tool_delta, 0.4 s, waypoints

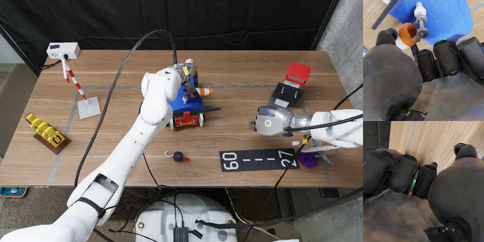R 290 706 431, 29 64 71, 92 0 -39, 41, tips -84 -138 224, -81 -189 225, -38 -138 130, -17 -140 127, 0 -150 119. L 52 684 558, 19 98 -7, -11 9 99, 31, tips -56 151 219, -58 194 220, -22 148 125, -2 150 121, 15 159 110. Camera 869, 0 85 53, 100 0 0

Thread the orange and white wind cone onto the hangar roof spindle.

R500500500500500500499i500500500l500500500 L502499508501500500469t500499500i500500500m500500500
